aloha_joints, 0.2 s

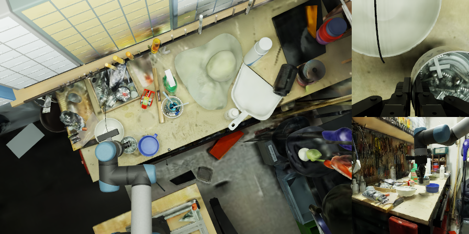R joints -199 -91 115 -115 -91 -19, 471 -25 106, 0 -3 -100, 0 -100 3, 4. Camera 411 -288 1550, 7 -2 -100, -38 -93 0
[-3.468, -1.585, 2.008, -2.005, -1.597, -0.331, 0.04]

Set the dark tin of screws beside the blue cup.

[-3.407, -1.649, 2.108, -2.038, -1.598, -0.270, 0.00]
